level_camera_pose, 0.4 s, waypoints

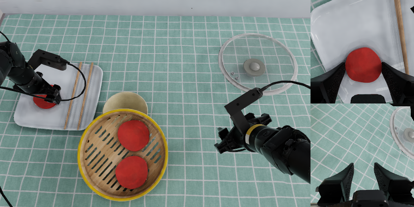R 197 605 264, -14 80 58, 85 -21 48, 46. L -338 660 393, 4 99 12, 94 0 -35, 80. Camera 683, 0 88 48, 100 0 0
R549651316486580558585479548046 L416665348504599512594500465080

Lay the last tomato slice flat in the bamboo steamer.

L417658346505599512594500465068
